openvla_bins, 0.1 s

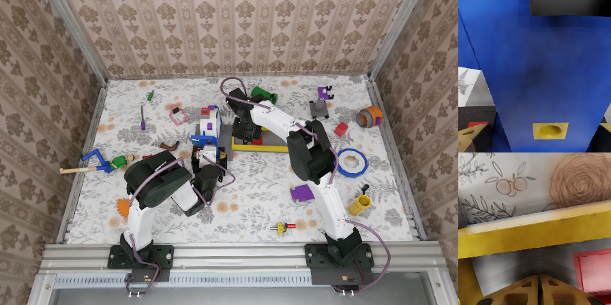R 61 -56 1090, -2 32 95, 97 25 -7, 0. L -66 7 1048, 7 -70 71, 100 5 -5, 69. Camera 948, -3 -49 -87

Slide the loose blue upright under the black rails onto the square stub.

128 128 128 128 128 128 0 128 128 128 128 129 128 190
